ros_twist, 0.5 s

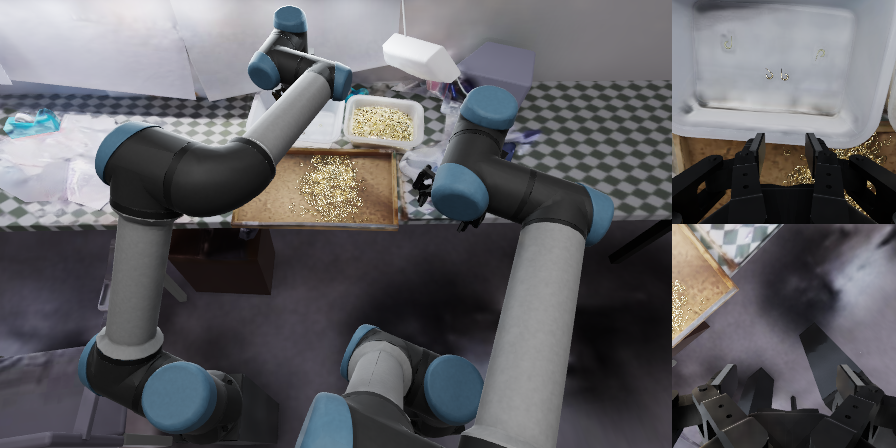R 321 -255 307, -3 1 -100, -66 -75 2, 85. L 758 54 152, 0 0 -100, -6 -100 0, 35. Camera -89 -20 1018, 48 -2 -88, -3 -100 1

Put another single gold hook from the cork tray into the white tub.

right_twist: {linear: {x: 0.000, y: 0.000, z: 0.000}, angular: {x: 0.00, y: 0.00, z: 0.00}}
right_gripper: {position: 0.085}
left_twist: {linear: {x: -0.003, y: 0.000, z: 0.002}, angular: {x: 0.00, y: 0.00, z: 0.00}}
left_gripper: {position: 0.035}
